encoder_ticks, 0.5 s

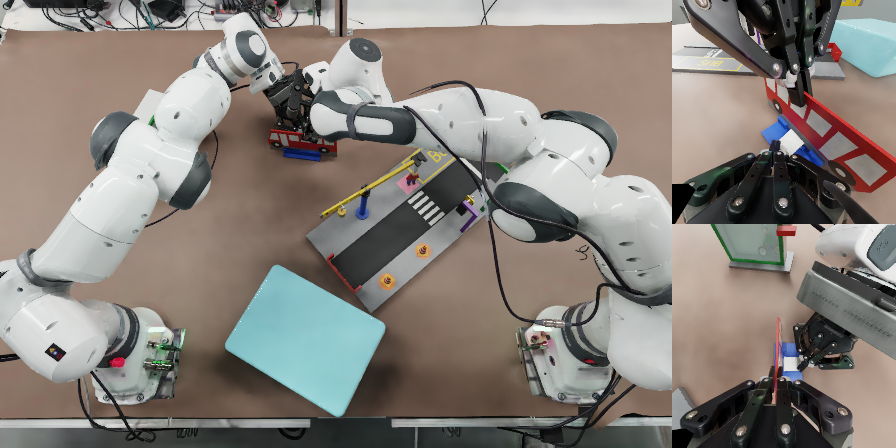R joints 51 49 -5 -77 30 142 -55, 518 107 103, 1 40 -92, 99 -13 -4, 4. L joints -37 73 32 -52 -69 86 135, 570 117 27, -53 -50 -69, -68 73 0, 0. Camera -80 21 1045, 34 1 -94, 0 -100 -1
2623,2605,1995,1176,2392,3665,1426,4,1624,2873,2408,1461,1267,3030,3580,0

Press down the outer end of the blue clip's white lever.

2620,2608,1998,1185,2394,3659,1423,0,1622,2877,2410,1460,1270,3031,3583,0
